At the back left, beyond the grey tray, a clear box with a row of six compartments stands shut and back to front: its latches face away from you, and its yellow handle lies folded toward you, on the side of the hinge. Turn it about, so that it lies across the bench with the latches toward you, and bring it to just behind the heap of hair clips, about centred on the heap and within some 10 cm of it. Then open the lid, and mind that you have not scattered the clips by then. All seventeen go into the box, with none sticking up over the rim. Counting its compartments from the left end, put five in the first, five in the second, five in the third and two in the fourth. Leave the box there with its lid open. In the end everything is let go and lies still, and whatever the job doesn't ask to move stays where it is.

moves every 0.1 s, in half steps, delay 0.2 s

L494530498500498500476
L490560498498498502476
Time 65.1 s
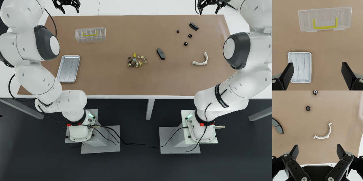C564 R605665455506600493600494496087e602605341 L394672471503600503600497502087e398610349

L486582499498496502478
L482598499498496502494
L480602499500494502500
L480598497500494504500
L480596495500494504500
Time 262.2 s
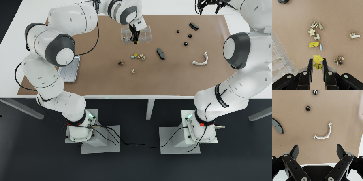C564 R605665455506600493600494496087e602605341 L497706443502600499465500406021e416614356

L515534583502554504490
L515534583502554504490
L515536583502554504490
L515538583500552504490
L517538583500552504490
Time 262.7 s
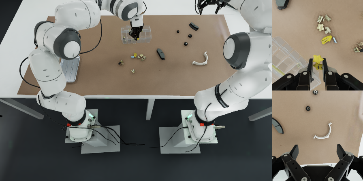C564 R605665455506600493600494496087e602605341 L498710455502600500435501424021e418620367

L517538583500552502490
L517540585502552502490
L517540585502552502490
L515540583502552504490
L517540583502552504490
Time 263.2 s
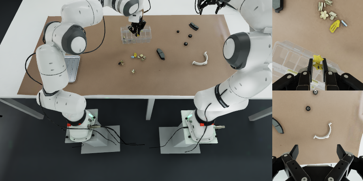C564 R605665455506600493600494496087e602605341 L499713467501600499413501451021e421628377

L517542583502552502490
L519548577502548502490
L517554569502546502490
L516548551502532504490
L515550537502518504490
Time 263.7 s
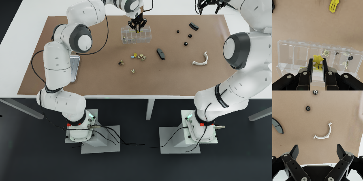C564 R605665455506600493600494496087e602605341 L499717479502600499402501482021e423637386

L515550527504508504490
L513550522504504506490
L513542520504502506490
L513540520506500504490
L511540520506500504490
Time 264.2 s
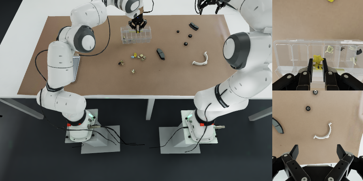C564 R605665455506600493600494496087e602605341 L500722483502600497400502493021e425643391

L511542518506500504490
L511544520506500504490
L511548520506500504490
L511544520508500504490
L509538520508500504490
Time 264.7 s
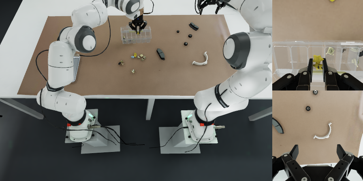C564 R605665455506600493600494496087e602605341 L500725483502600496400502493021e425645391

L509534518508500504490
L507530516508500506490
L507528516508500506490
L507528516506500506490
L509528516506500504490
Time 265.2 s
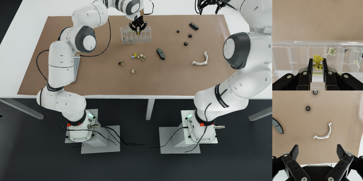C564 R605665455506600493600494496087e602605341 L501726483502600497400502493021e425646392

L509528516506500504490
L509528516506500504490
L509528516506500504490
L509528516506500504490
L509526514506500504490
L508518510
L504508508
L500500508
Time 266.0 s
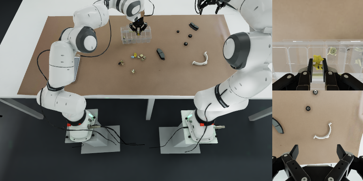C564 R605665455506600493600494496087e602605341 L501729484501600498400501494021e426647392

L498496508
L498496506
L498498506
L498500504
L498500504
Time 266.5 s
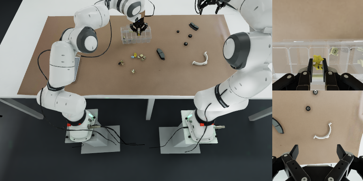C564 R605665455506600493600494496087e602605341 L502730485501600499400501495021e426648393

L498500504
L498500504
L498500504
L500498504
hold
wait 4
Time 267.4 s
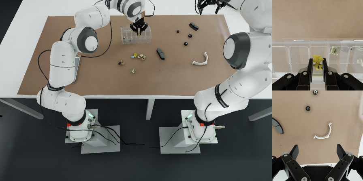C564 R605665455506600493600494496087e602605341 L502730485500600500400500493021e427648392

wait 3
L500500500500500500514
L500500500500500500507
L498500500500500500507
L498500500
L500500500
L500500500
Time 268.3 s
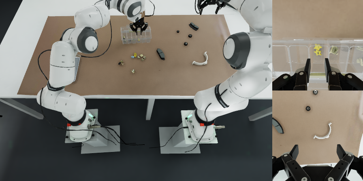C564 R605665455506600493600494496087e602605341 L502730485500600500400500493029e427648392

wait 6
L500482498
L500462498
L495464468500502500518
L488470434498502502518
L480480403496504502517
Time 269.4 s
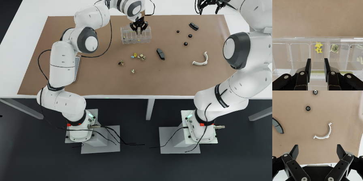C564 R605665455506600493600494496087e602605341 L502728486501600501400501493028e427647392

L476484407
L468486397
L462488389496502500500
L461490377
L464490395
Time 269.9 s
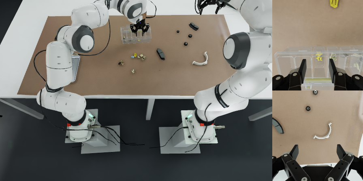C564 R605665455506600493600494496087e602605341 L503726477499600501400499495046e424639387

L462490389498502498500
L462492385
L461494375
L462494395
L458494394498500500500
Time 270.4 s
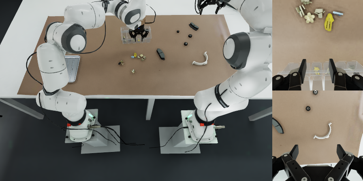C564 R605665455506600493600494496087e602605341 L501725462500600501400500498046e419628379

L460494389
L459494379498502500500
L460496399
L456494398
L456496396
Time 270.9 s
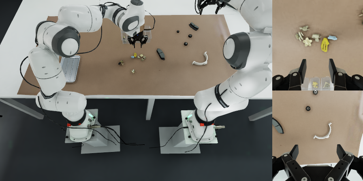C564 R605665455506600493600494496087e602605341 L499725446500600500400500499046e416620368

L456496386500502500500
L456498406
L452498404
L452500400502504502500
L452502392
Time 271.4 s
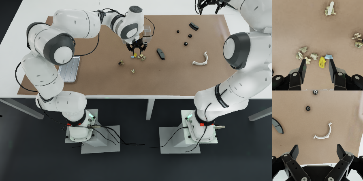C564 R605665455506600493600494496087e602605341 L498724431500600499400500500046e415614356

L455502410
L453516422502504502500
L455526434
L462536437
L466536445
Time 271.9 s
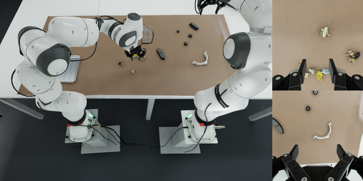C564 R605665455506600493600494496087e602605341 L495724418500600499400500502046e415610344

L470534455
L473530467
L473528473
L475526477
L477526479
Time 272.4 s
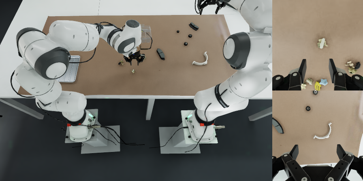C564 R605665455506600493600494496087e602605341 L493729412500600499400500503046e415609342

L479528479
L479530481
L481526481
L483522483
L483518485
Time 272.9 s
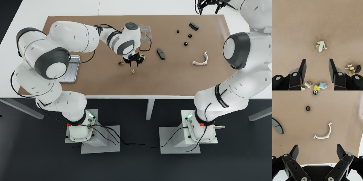C564 R605665455506600493600494496087e602605341 L493732412500600500400500503046e415609342

L485518485
L483518485
L483518485
L483518485
L485516485
L485516485
L485514487
L488510490
L488508490
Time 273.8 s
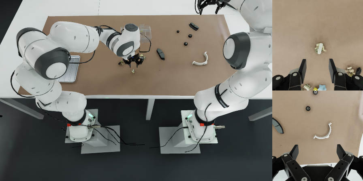C564 R605665455506600493600494496087e602605341 L492733411500600500400500503046e415609341

L490508490
L490508490
L490508490
L490508490
L490508490
L490506492
L492504494
L492500498
L494496500
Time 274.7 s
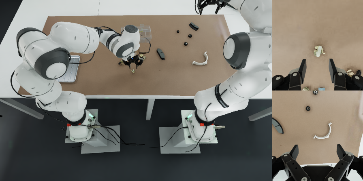C564 R605665455506600493600494496087e602605341 L491735410500600499400500503046e415609341

L494496500
L496494500
L496494500
L496494500
L496494500
L496494500
L496494500
L496494500
L496512500
L496526500
L494538500
L496534502
L498536504
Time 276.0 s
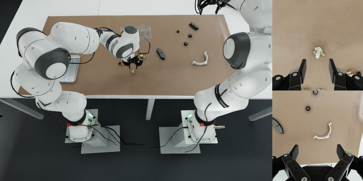C564 R605665455506600493600494496087e602605341 L491736409500600500400500502046e415609341

L504536506
L506538506
L508540506
L508542506
L508540506
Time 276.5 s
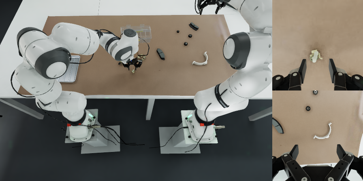C564 R605665455506600493600494496087e602605341 L489739409500600501400500501046e415609342

L508538506
L508532506
L506526506
L506522508
L506520508
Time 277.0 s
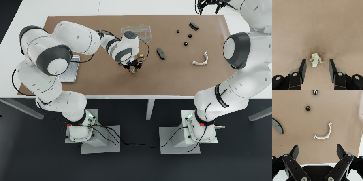C564 R605665455506600493600494496087e602605341 L490743409500600501400500502046e415610346

L506518508
L506518508
L506518508
L506518508
L506518508
L506518506
L506514506
L506506506
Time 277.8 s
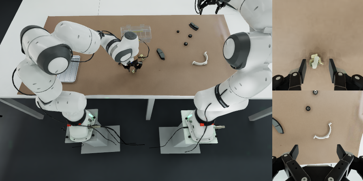C564 R605665455506600493600494496087e602605341 L490744409499600501400499502046e415610347

L506500506
L504496506
L504496506
L502496506
L502496506
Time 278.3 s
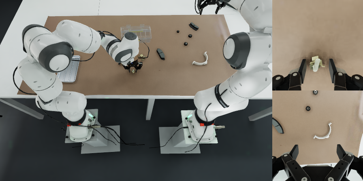C564 R605665455506600493600494496087e602605341 L490746409500600500400500502046e415611349

L502496504
L502496504
L502496504
L502496504
L502496504
L502496504
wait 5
L500502498500502500460
L500500498500500500460
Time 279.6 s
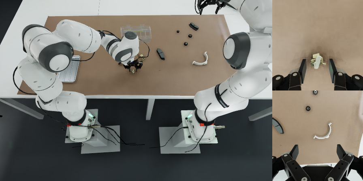C564 R605665455506600493600494496087e602605341 L491745410500600500400500502046e415611349

L500500498500500500460
L500500498500500500472
L500500498500500500475
L500500498500500500475
L500500498500500500475
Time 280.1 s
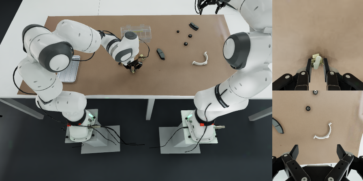C564 R605665455506600493600494496087e602605341 L490745410500600500400500502025e415611349

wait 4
L500462498
L500426498
L500404498500482500490
L496392498502468500490
L492394498504456502490
L490404496506450502490
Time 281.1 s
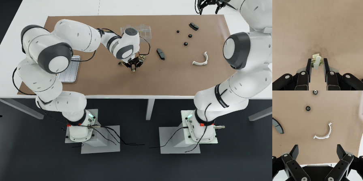C564 R605665455506600493600494496087e602605341 L492739410500600498400500498025e415610347

L490424496504446500490
L492442496502446500490
L490458498502444500490
L490464502502444498490
L490466506500444498490
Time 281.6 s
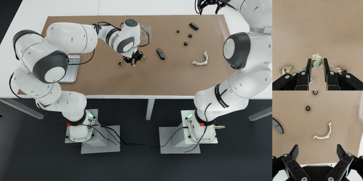C564 R605665455506600493600494496087e602605341 L492726412499600500406499467025e414608337

L488464508500444498490
L488462510500442498490
L488462510502442498490
L488462508502444498490
L488462506502444500490
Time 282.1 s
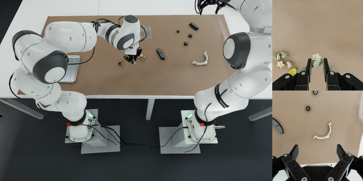C564 R605665455506600493600494496087e602605341 L492722414500600499423499437025e414608337

L488462506502444500490
L488462506502444500490
L488464506502444500490
L488464506502444500490
L490464506502444500490
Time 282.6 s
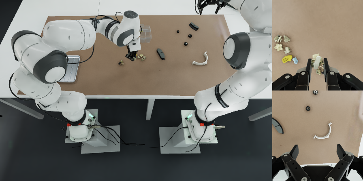C564 R605665455506600493600494496087e602605341 L491718417500600499449499414025e414608337

L490464506502444500490
L490464506502444500490
L490464506502444500490
L492470500502462500490
L492478496502478500490
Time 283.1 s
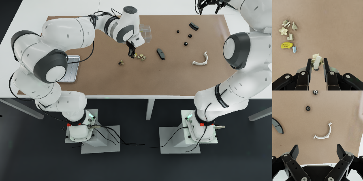C564 R605665455506600493600494496087e602605341 L491714420500600499483499402025e414608337

L492484492502490500490
L492486490500494500490
L492486490
L492486490
L494488492
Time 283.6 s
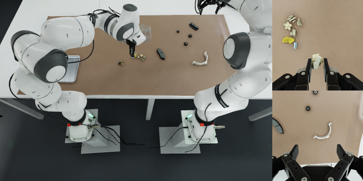C564 R605665455506600493600494496087e602605341 L491712421500600499494499400025e414608337

L494488492
L494488490
L494488490
L494488490
L494488490
L494488490
L494488492
L494490494
L494494496
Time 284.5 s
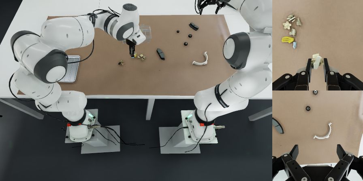C564 R605665455506600493600494496087e602605341 L491712420500600499496499400025e414608337

L494500496
L494502496
L494504496
L494504496
L496504496
L496502498
L496502498
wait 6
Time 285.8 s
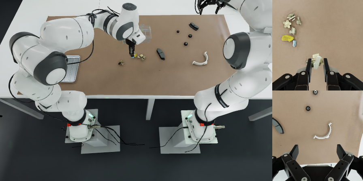C564 R605665455506600493600494496087e602605341 L490711420500600499497499400025e414608335

hold
hold
hold
hold
hold
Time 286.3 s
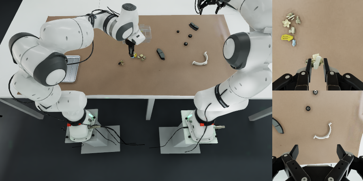C564 R605665455506600493600494496087e602605341 L490711419499600499496499400025e414608334

L503504528502516498490
L504508552502530498490
L505512574500542500490
L507518588498548500490
L516522597496552500490
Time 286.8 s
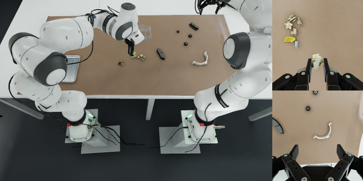C564 R605665455506600493600494496087e602605341 L489710422500600501487501401025e414608335

L520528603494552500490
L522532605494552500490
L522532605494552500490
L520532605494552500490
L516532603494552500490
